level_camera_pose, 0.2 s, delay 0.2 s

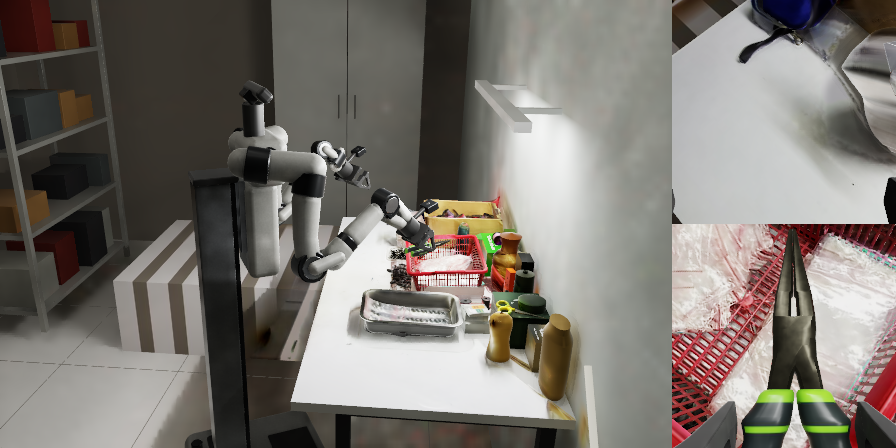R 281 698 1722, 60 71 37, 51 1 -86, 49. L 90 636 2185, 57 67 48, 64 0 -77, 89. Base. Camera 866, 0 34 94, 100 0 0
R570674680560571537551501414049 L522659796557567548564500423089 B500500500

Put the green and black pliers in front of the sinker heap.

R563675693556571543561501421008
